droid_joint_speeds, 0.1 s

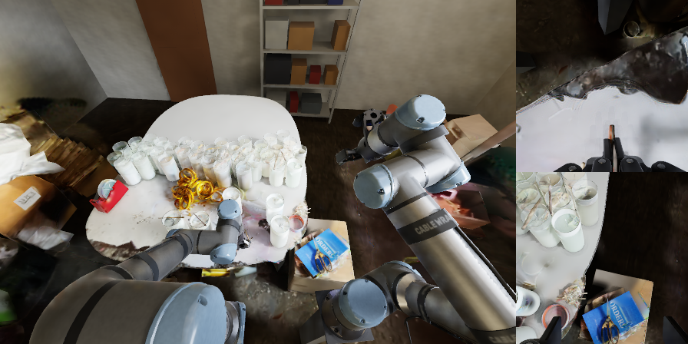R joints -71 -54 -112 -78 82 15, 376 -329 419, 45 1 -89, 2 -100 0, 88. L joints -98 -83 -148 -40 90 197, 273 105 30, 0 0 -100, 41 91 0, 5. Camera -109 21 925, 68 -3 -73, -7 -100 -2

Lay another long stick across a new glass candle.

[0.00, 0.00, 0.00, 0.00, 0.00, 0.00, 0.00, 0.00, 0.00, 0.00, 0.00, 0.00, 0.00, 1.00]
